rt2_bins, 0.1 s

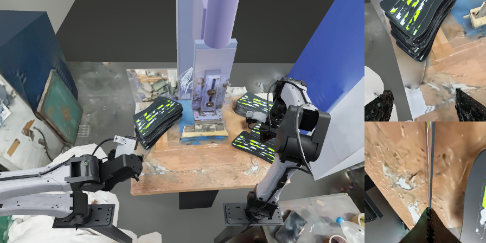R 259 -378 94, -26 15 -95, 82 -49 -30, 1. L 168 124 149, 73 -20 -66, -27 -96 -1, 62. Camera -176 -43 853, 57 -1 -82, -1 -100 0

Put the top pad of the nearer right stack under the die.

0 124 130 132 126 126 130 255 128 128 128 128 128 128 89
